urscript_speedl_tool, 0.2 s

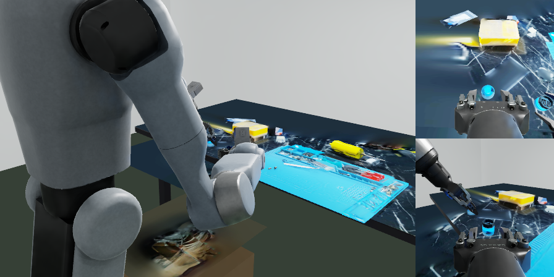R 78 497 1259, -12 31 94, 99 0 12, 53. L 9 497 1365, 42 81 42, 71 0 -71, 58. Camera 511, 0 33 94, 100 0 0

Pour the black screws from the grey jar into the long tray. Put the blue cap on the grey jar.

speedl(in_tool([0.000, 0.000, 0.000, 0.00, 0.00, 0.00]), a=5) # right
rq_move(126) # right
speedl(in_tool([0.000, 0.000, 0.002, 0.00, 0.00, 0.00]), a=5) # left
rq_move(112) # left
